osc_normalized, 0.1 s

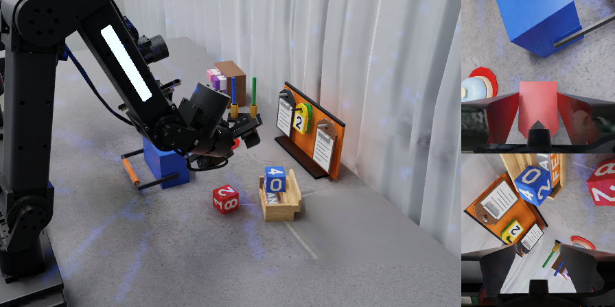R 429 -153 137, 77 37 -52, -64 50 -58, 56. L 379 158 60, 19 -50 -85, -82 39 -42, 43. Camera 23 -833 611, 41 74 -53, 87 -49 0

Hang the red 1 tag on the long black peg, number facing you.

[0.040, 0.003, 0.025, -0.066, -0.037, 0.090, -0.38, 0.019, -0.035, 0.015, 0.005, -0.087, -0.068, 0.20]
